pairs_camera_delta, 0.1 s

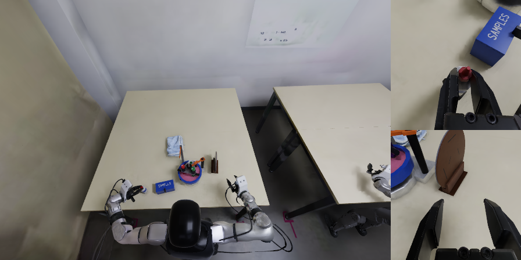R 220 300 953, -34 -45 82, 93 -29 23, 48. L -341 364 977, 63 -14 76, 68 56 -47, 16. Camera 1072, -2 -62 -79

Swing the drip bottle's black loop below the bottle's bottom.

R: position x=+0 y=+0 z=+0 grip=+1 | L: position x=+0 y=+6 z=+7 rotation rx=-0.4 ry=-0.2 rz=+0.1 grip=-16
